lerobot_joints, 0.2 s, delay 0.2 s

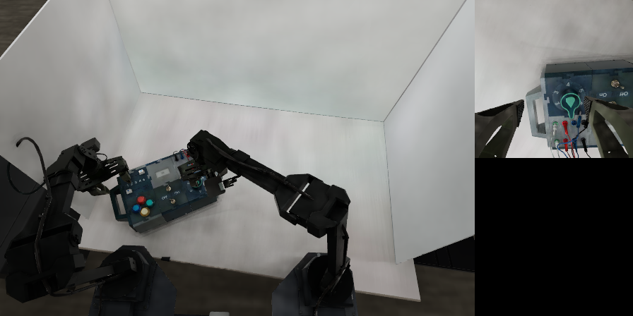R joints 51 19 -8 0 78 -152, 277 66 220, 0 1 -100, -39 92 1, 67. L joints 22 -14 39 -11 65 -1, 255 354 201, 7 -14 -99, -45 88 -15, 67. Camera -98 -33 995, 51 1 -86, 3 -100 1
{"right_j1.pos": 51.3, "right_j2.pos": 18.8, "right_j3.pos": -7.7, "right_j4.pos": -0.3, "right_j5.pos": 77.8, "right_j6.pos": -151.6, "right_grip.pos": 99, "left_j1.pos": 21.6, "left_j2.pos": -13.6, "left_j3.pos": 38.7, "left_j4.pos": -10.7, "left_j5.pos": 64.6, "left_j6.pos": -1.1, "left_grip.pos": 99}

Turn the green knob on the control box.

{"done": true}
